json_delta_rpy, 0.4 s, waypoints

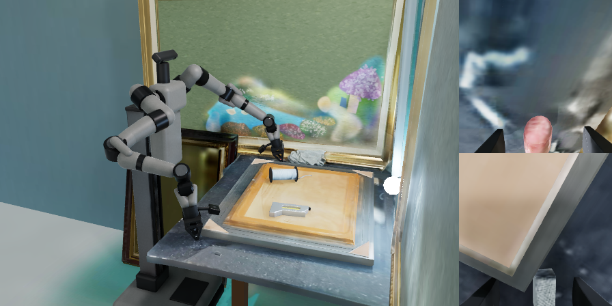R 323 -424 15, 14 9 -99, 50 -87 -1, 39. L 452 490 19, 28 21 -94, -21 97 15, 41. Camera 899 -1661 847, -31 89 -34, 94 33 0

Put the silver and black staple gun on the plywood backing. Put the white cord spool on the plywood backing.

{"right": {"position": {"x": 1.4, "y": -1.9, "z": 0.1}, "rotation": {"roll": -0.4, "pitch": -0.4, "yaw": 0.1}, "grip": 0.39}, "left": {"position": {"x": -0.9, "y": -1.0, "z": -1.5}, "rotation": {"roll": -0.3, "pitch": 0.3, "yaw": 0.0}, "grip": 0.41}}
